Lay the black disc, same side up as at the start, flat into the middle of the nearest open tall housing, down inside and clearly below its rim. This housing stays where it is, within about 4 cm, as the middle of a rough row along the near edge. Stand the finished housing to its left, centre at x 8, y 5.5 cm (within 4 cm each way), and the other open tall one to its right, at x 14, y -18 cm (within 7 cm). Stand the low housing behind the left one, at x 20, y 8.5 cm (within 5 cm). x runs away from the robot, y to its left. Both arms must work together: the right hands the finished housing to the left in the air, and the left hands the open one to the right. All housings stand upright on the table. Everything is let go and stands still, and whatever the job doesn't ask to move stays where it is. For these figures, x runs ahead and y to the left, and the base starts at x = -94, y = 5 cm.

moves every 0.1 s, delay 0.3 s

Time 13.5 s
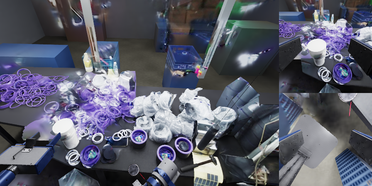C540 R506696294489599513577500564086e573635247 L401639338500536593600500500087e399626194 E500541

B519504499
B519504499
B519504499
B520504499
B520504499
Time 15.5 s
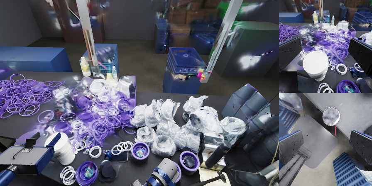C540 R508691293489599513577500564086e575630246 L403634338501536593600500499087e400621195 E500541

B519504499
B519504499
B519504499
B519503499
B515503499
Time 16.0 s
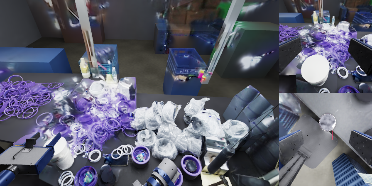C540 R507694292489599513577500564086e574633245 L402637337500536593600500500087e400624193 E500541

B510502499
B505502500
hold
hold
hold
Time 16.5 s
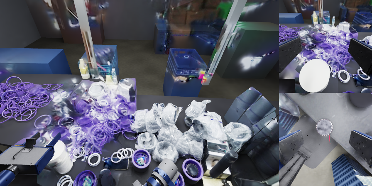C540 R501696292489599513577500564086e568635244 L396639337501536593600500499087e393626194 E500543

E500595
E500595
E500553
E500512
hold
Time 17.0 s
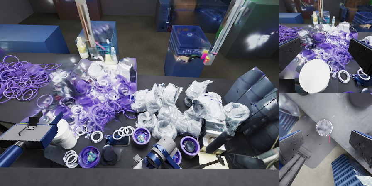C549 R507694290489599513578500563086e574633242 L403637336502536593600500498087e399624192 E500552

hold
R500503500e499499502
R497510502498500498500e495498506
R495520505497500497500e490496512
R493527506496501497500e488495515
